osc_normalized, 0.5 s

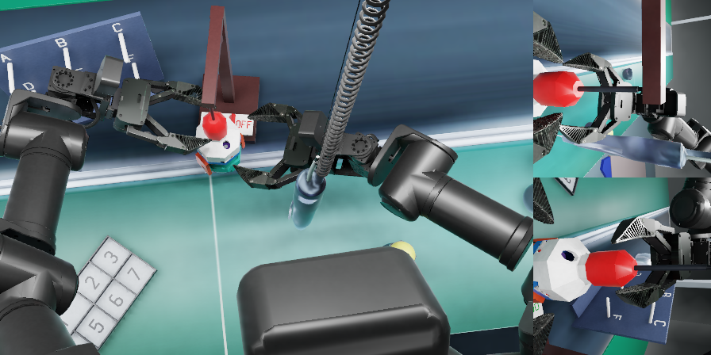R 455 71 175, 34 87 -35, 93 -37 0, 95. L 468 102 233, -20 -92 -34, -98 21 0, 59. Camera 69 50 1217, 29 -3 -96, -11 -99 0

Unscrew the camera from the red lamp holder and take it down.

[0.000, 0.000, 0.000, 0.000, 0.000, 0.000, -1.00, -0.009, -0.040, -0.016, -0.004, -0.008, 0.012, 0.43]
